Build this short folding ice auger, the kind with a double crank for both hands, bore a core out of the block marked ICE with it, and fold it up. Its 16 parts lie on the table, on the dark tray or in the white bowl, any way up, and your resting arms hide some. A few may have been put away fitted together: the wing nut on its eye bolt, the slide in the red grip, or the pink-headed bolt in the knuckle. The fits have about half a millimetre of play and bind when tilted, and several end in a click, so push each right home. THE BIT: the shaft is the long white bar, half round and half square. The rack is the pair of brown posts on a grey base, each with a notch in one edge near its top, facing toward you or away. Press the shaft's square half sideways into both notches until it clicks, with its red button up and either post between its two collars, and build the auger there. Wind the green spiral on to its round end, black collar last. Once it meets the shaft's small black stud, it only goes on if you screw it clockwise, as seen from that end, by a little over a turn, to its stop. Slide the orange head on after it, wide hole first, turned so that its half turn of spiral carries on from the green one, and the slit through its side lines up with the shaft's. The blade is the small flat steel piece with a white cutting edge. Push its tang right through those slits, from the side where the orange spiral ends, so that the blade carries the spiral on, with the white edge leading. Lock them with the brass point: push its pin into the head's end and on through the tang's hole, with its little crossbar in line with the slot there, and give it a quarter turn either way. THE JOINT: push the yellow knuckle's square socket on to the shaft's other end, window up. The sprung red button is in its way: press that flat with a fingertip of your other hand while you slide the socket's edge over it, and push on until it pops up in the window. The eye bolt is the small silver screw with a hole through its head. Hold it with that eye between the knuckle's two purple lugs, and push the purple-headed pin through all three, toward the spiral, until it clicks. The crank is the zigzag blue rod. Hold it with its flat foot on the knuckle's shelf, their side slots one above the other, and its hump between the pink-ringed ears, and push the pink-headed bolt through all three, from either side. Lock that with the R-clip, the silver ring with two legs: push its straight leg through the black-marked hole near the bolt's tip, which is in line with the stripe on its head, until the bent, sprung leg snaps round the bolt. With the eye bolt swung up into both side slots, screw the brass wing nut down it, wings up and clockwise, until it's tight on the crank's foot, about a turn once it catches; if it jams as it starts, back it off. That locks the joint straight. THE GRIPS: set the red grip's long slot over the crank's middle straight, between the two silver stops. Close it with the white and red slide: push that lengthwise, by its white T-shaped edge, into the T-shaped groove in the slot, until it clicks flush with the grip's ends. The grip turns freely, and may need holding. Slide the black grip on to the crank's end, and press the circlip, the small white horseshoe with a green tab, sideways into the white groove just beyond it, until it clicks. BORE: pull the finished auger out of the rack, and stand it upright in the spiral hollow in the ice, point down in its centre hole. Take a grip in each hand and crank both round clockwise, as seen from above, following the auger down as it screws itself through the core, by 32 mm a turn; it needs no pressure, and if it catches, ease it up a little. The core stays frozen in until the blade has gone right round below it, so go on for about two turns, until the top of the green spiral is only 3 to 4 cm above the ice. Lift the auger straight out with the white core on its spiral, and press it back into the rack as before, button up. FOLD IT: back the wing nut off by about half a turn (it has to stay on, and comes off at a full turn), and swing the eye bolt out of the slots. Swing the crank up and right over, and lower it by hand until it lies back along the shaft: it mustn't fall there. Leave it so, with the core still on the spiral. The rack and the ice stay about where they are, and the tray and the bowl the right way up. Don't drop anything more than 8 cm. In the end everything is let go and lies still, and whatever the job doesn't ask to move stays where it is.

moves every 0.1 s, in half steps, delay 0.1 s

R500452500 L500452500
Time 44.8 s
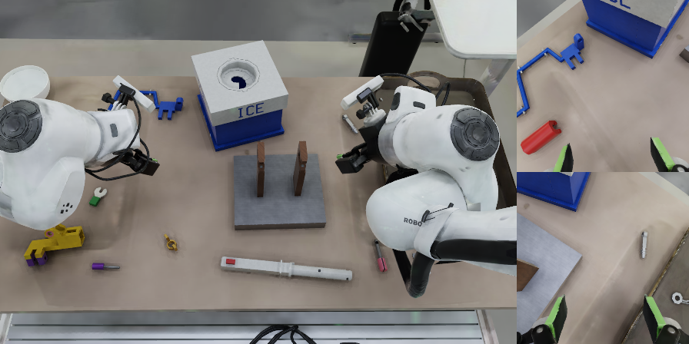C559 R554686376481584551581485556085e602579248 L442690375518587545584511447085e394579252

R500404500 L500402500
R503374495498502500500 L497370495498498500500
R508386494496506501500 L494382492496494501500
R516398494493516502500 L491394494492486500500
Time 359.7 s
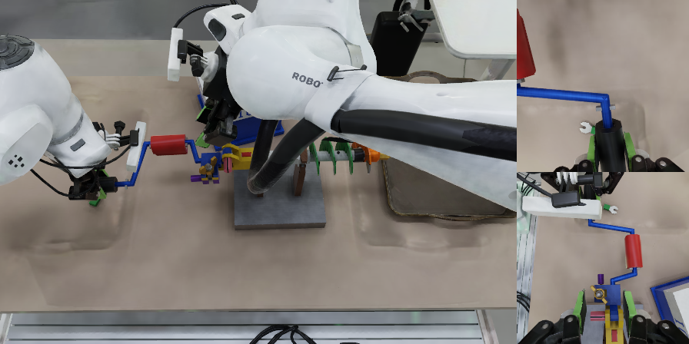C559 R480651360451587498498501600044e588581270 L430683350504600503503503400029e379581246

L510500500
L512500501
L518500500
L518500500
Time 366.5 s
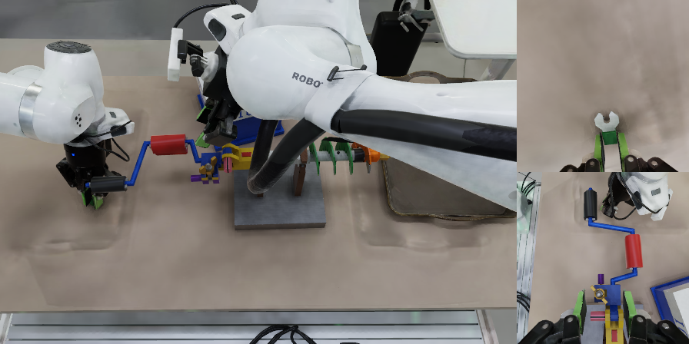C559 R480651360451587498498501600044e588581270 L415713357489593465595500469015e403584283

L500500500500500500485
L500500500500500500485
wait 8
L500478500
L500456500
L499440498
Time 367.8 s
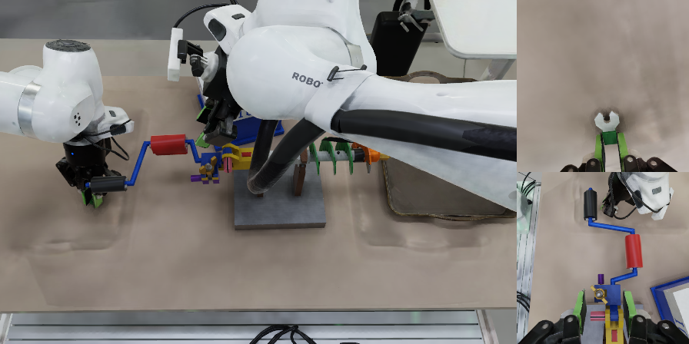C559 R480651360451587498498501600044e588581270 L415711357489593465595500469015e403583282

L496442499
L498472500
L498492500
L499504498
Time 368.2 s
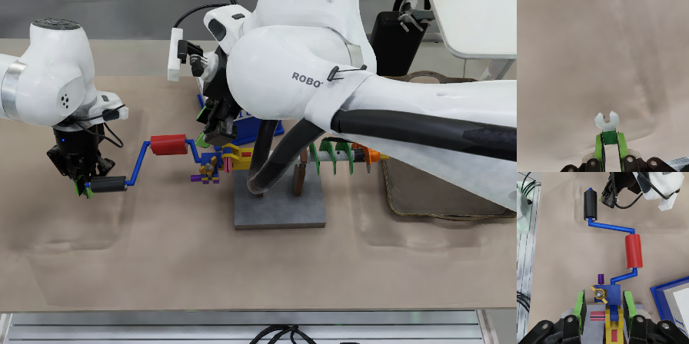C559 R480651360451587498498501600044e588581270 L415702357489593465595499469015e400582278

hold
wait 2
R466518494 L477492501497496479490
R433534486 L455486499496490458490
R412544483 L456478487495486445490
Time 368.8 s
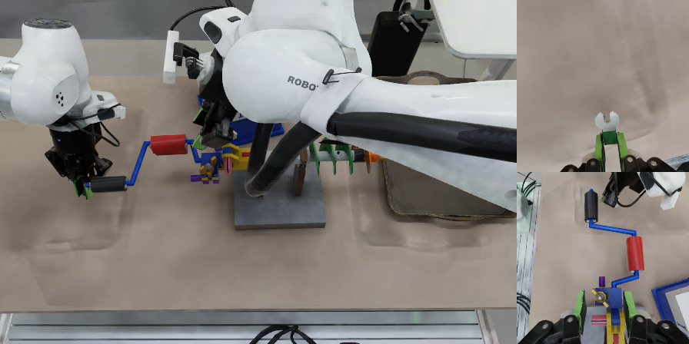C559 R476653358451587498497501600044e587582272 L413701357499593464595490471015e399582277

R418538489 L484478473496490448490
R424534490502500499500 L514478466498492450490
R419536487 L508476467498490448490
R419536485 L507472463496488448490
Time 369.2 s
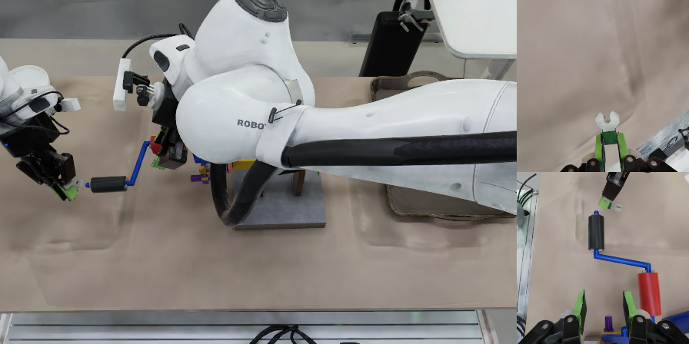C559 R456663354452588498497500600044e581587284 L409695351541583463584450481015e391581273

R421536487 L508474465496488448490
R422536489 L510476467496490450490
R420536489502500499500 L508476467496490450490
R454518495 L508474469498490448490
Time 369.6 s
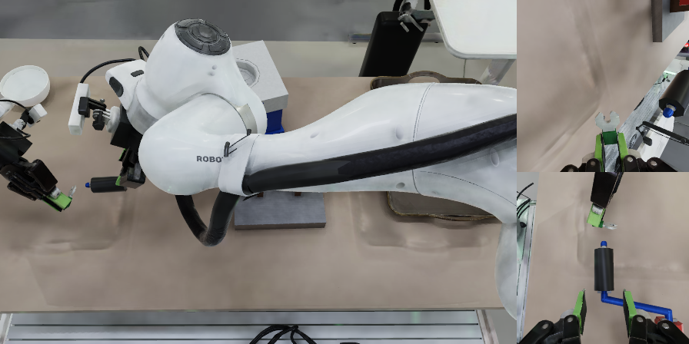C559 R442670351452588498497500600044e574593292 L411690344569563465564424489015e388581272

R485502501 L506474468498488448490
R508492508 L509476471497490452490
R504498499 L512476474497492454490
R499502496 L523482483497492460490
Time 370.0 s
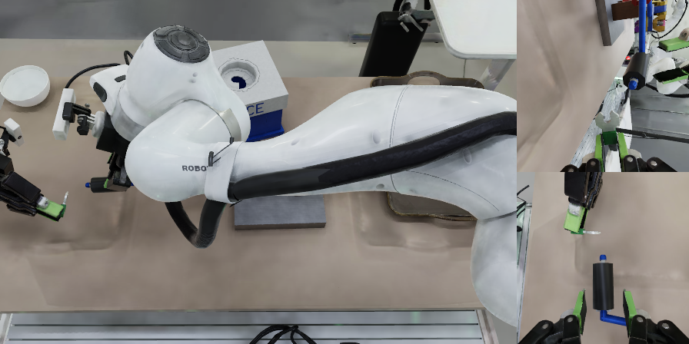C559 R438672351453588499497499600044e571596294 L413684337591529470529404495015e387582279

L526486486498492465490
L535488492499492469490
L540492497498494473490
L543496500498494475490
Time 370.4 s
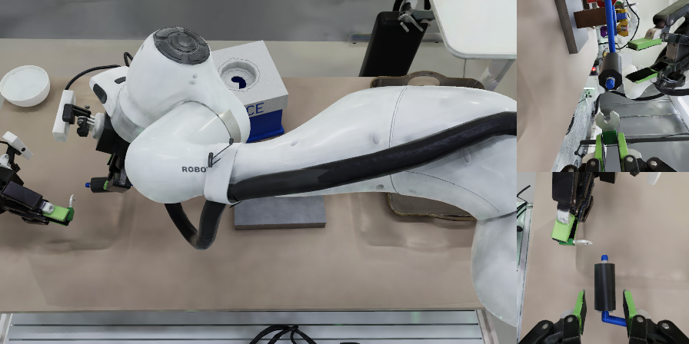C559 R438672351452588499497499600044e571596294 L419681334596509475509400497015e388585286

L545494501499494477490
L524496502499496485490
L506498501
L495498503e490500498
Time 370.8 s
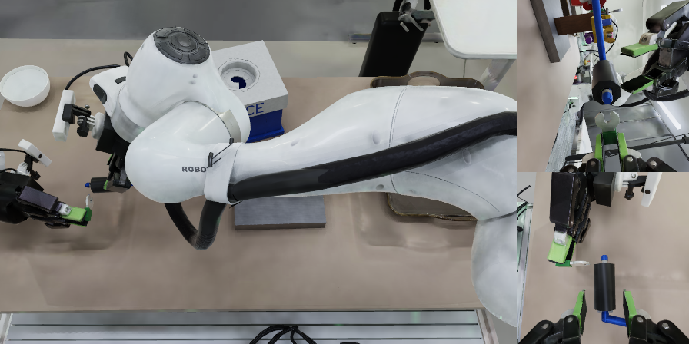C559 R438672351452588499497499600044e571596294 L426681334597496478496400499015e390587291

Le491498496
hold
hold
hold
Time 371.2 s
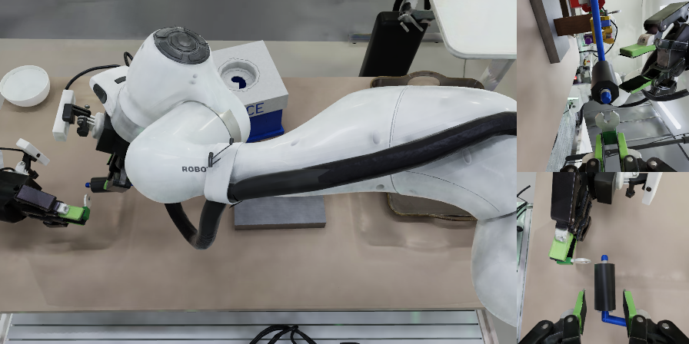C559 R438672351452588499497499600044e571596294 L426680334597496477496400498015e389587291

hold
hold
hold
hold
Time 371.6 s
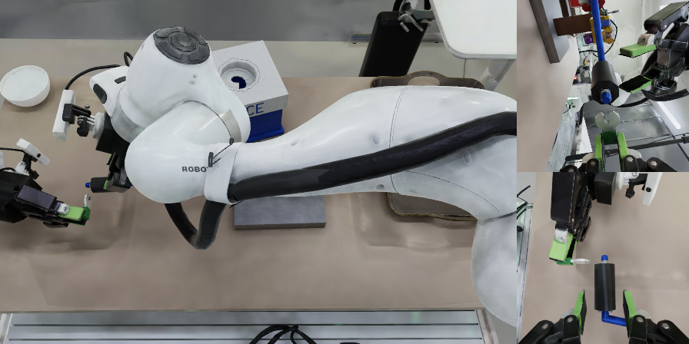C559 R438672351452588499497499600044e571596294 L425680334597496477495400499015e389587291

hold
hold
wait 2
R492516500
R486530499
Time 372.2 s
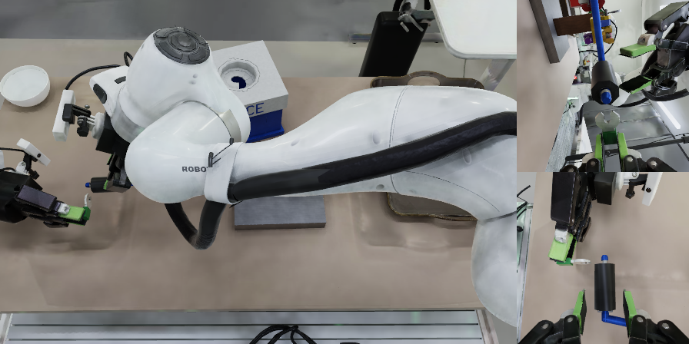C559 R438672351452588499497500600044e570596294 L425680334597496478495400499015e389587291

R481536502
R488518505
R491510504
R491512502
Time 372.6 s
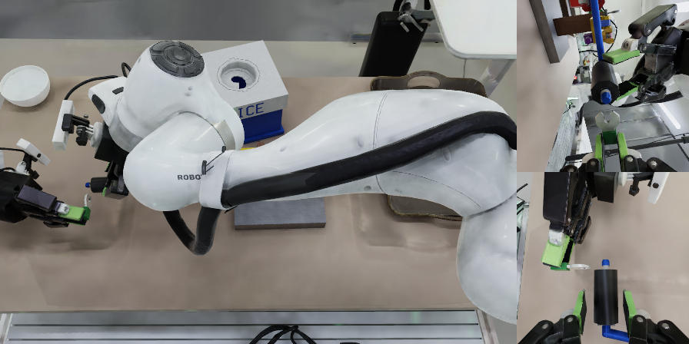C559 R435677351452588499497500600044e569598296 L425680334597496478496400499015e389587291

R489520502
R491512504
R491510504
R491510502
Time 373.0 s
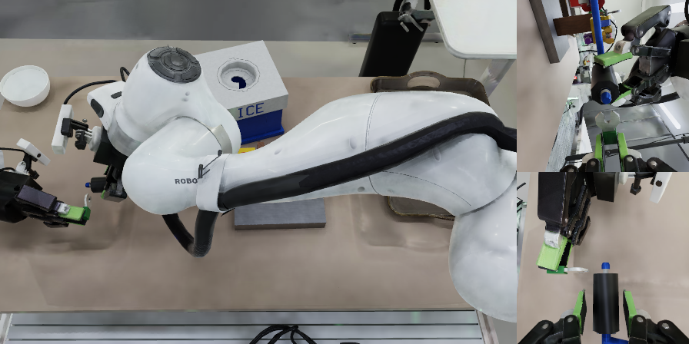C559 R434680350452588499497500600044e567599297 L425680334597496478496400499015e389587291

R489516502
R491512504
R493506504
R497500503
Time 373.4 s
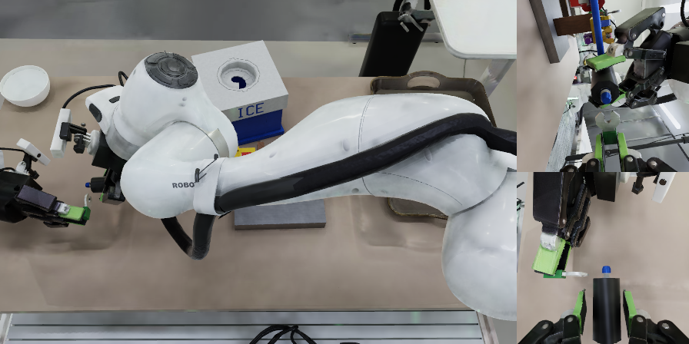C559 R433682350452588499497500600044e566601298 L425680334597496478496400499015e389587291

hold
hold
R498502501
R497502503
R495502503
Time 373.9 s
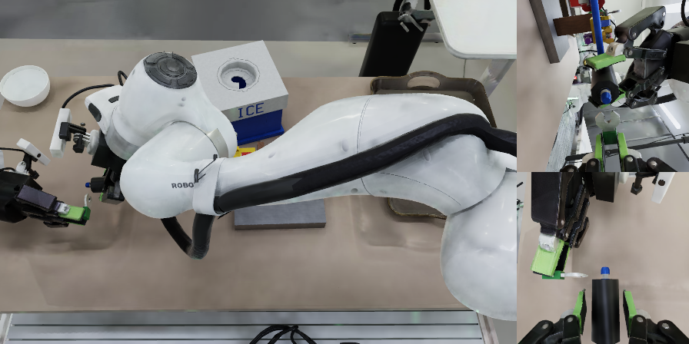C559 R433682351452588499497499600044e566601298 L425680334597496478496400499015e389587291

R498502501
hold
hold
hold
R500500502500500500460
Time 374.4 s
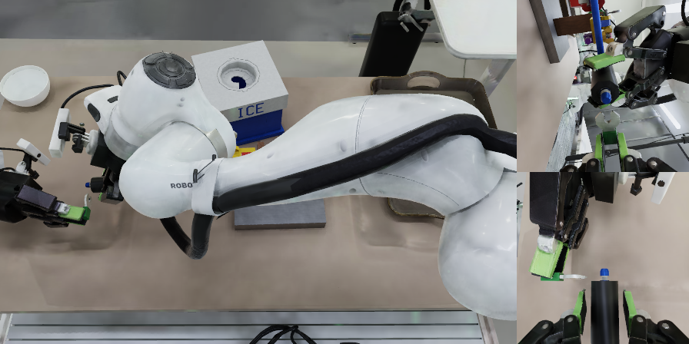C559 R432682351452588499497499600044e566601298 L425680334597496478496400499015e389587291

R500500500500500500460
R500500500500500500460
R500500500500500500470
R500500500500500500471
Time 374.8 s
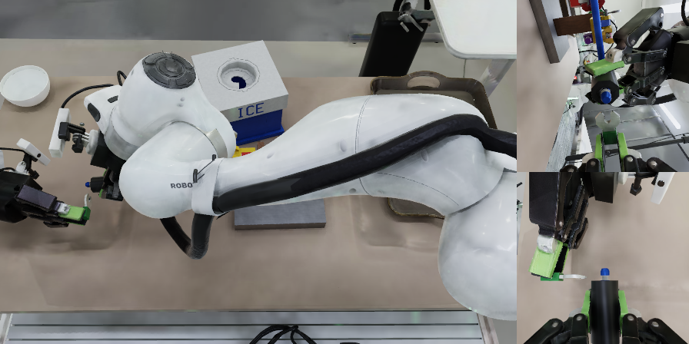C559 R432682351452588499497499600029e566601298 L425680334597496478496400499015e389587291

R500500500500500500471
R500500500500500500471
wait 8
L501500504
L502500509
L501500513
L499502512500500502490
L499500512
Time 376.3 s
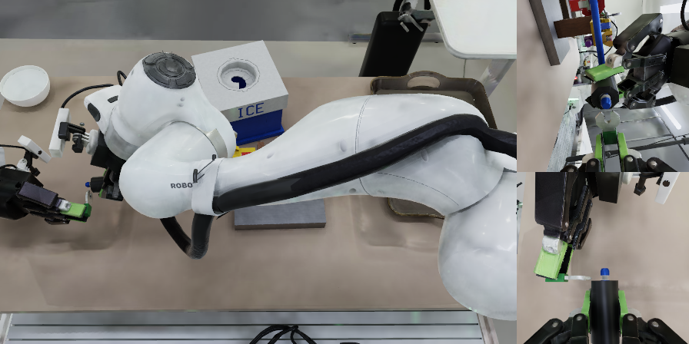C559 R432682351452588499497499600029e566601298 L425680336597497478496400499015e389587292

L500498510
L502500511
L502500511
L501500506
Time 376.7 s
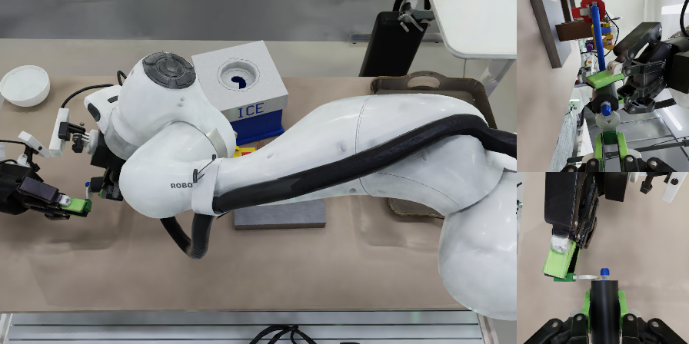C559 R432682351452588499497499600029e566601298 L425680338597497478497400498015e390587292

hold
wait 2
L498502500
hold
hold
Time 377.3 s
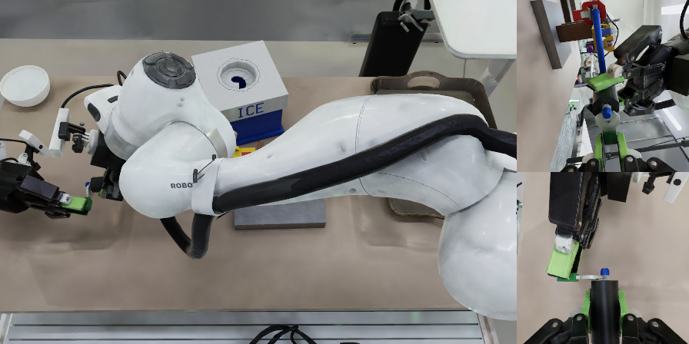C559 R432682351452588499497499600029e566601298 L425680339597497478496400499015e390588293

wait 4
L499500504
L501500506
L500500510
L502500511
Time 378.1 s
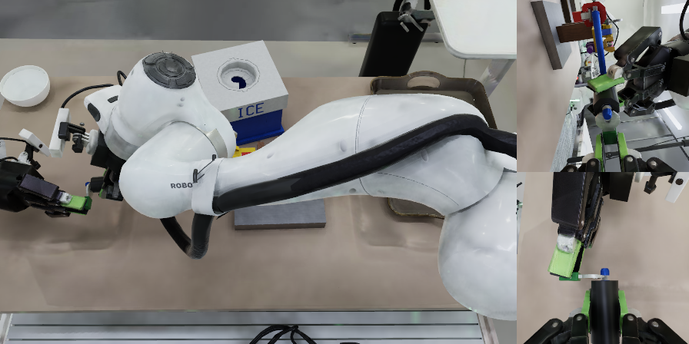C559 R432682351452588499497499600029e566601298 L425680339597497477496400498015e390588294

L501500506
hold
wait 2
L501500506
L499500512
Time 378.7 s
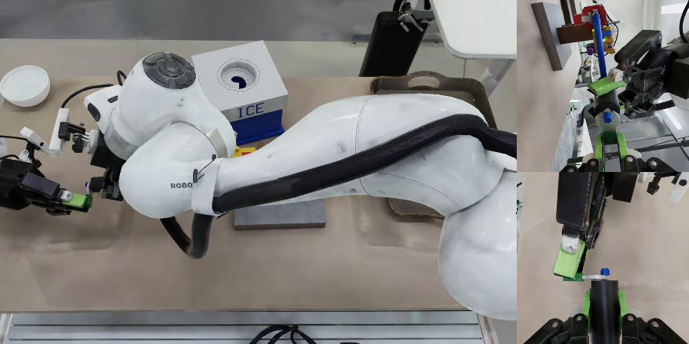C559 R432682351452588499497499600029e566601298 L425680340597497477496400498015e390589295

L499500514
L498500516
L499500512
L499500504
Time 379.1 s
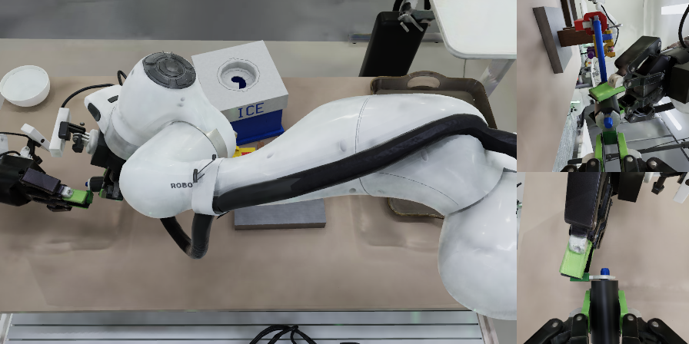C559 R432682351452588499497499600029e566601298 L425680342597497477496400499015e390589296

hold
hold
hold
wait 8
R500500500500500500514 L500500502500500500514
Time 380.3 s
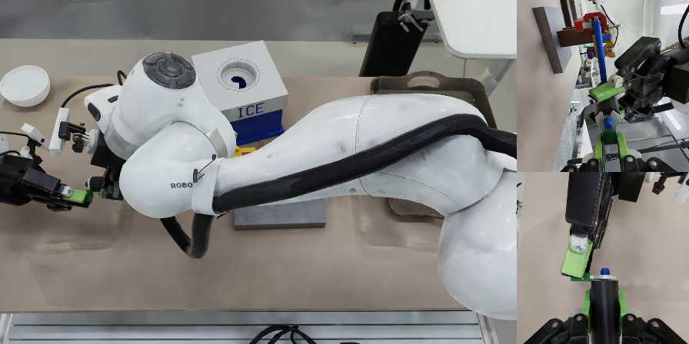C559 R432682351452588499497499600029e566601298 L425680343597497477496400499015e390589296

R498500500500500500507 L501500502502500500506
R498500501500500500513 L502500500502500500513
R496498507501502502507 L504498491500502498505
R500498510501502502505 L502500490500500498505
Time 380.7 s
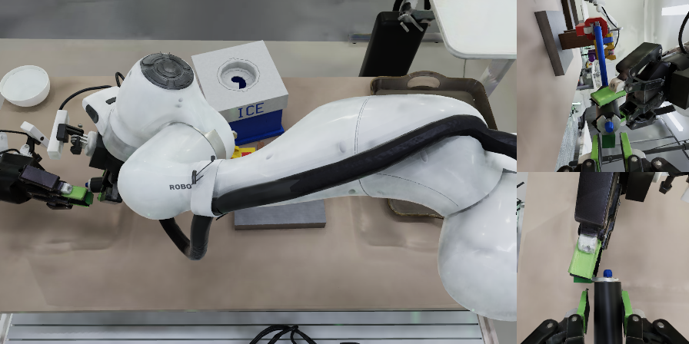C559 R432682350453588499497499600039e566601298 L425680343598497478497400498025e390589296

R499500506 L501500494
R501500506
R501500506
R501502504
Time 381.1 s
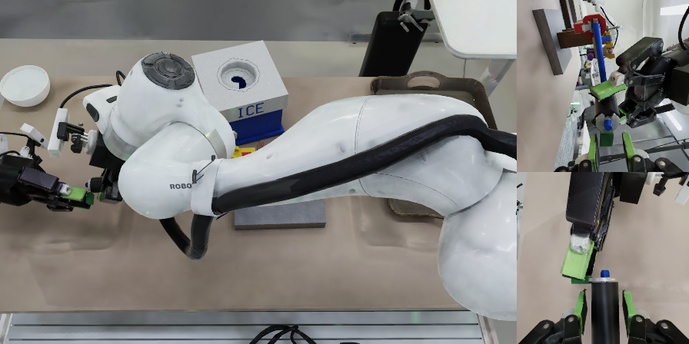C559 R432682351452588500497499600042e566601298 L425680343598497478496400498028e390589296

hold
hold
hold
hold
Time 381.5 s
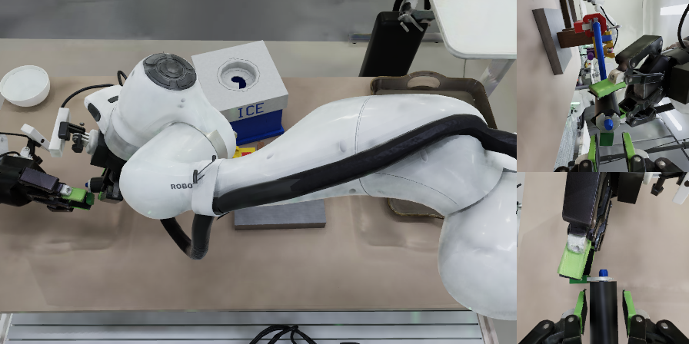C559 R432682351452588500497499600042e567600297 L425680342598497478496400498028e390589296

R514472501 L474498506500502502500
R529446501 L448498512501502502500
R548430499498502500500 L455478508512510509500
R551438500 L486464497522518518500
R569450511501508502500 L521446489528524527505
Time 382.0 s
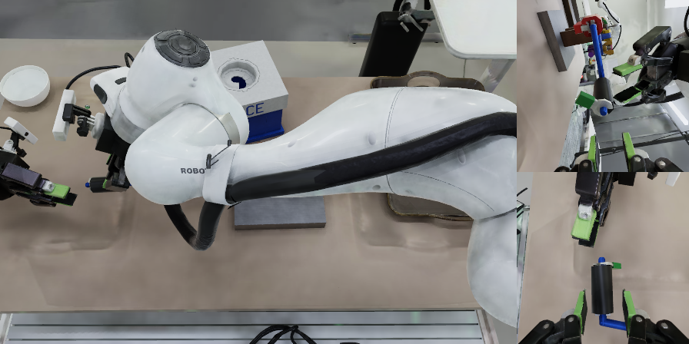C559 R438671352451587500499499600042e572595293 L418678344596503474501400491028e389589294

R588452517501514504500 L524442487532524528505
R603450515502516507500 L522444485532524528507
R600450514502514509500 L524448485532524530500
R597452517502514509500 L534452494532526530500
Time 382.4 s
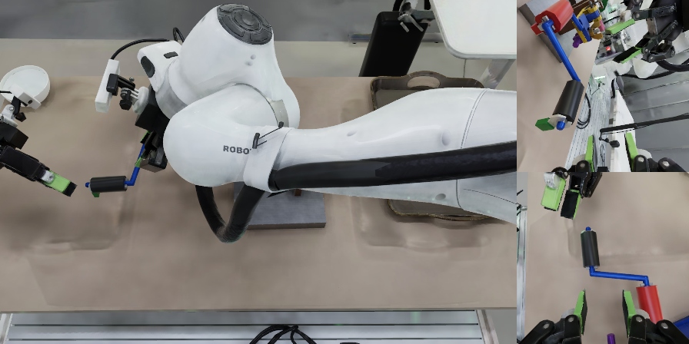C559 R459658357448585507510498599042e582585278 L424664341585534460519409462035e388581271

R597452517502514507500 L545458501532526528500
R597450515501514506500 L572476517532524528500
R597450515501514506500 L588488525532522528500
R598454520501514506500 L599492532530522528500
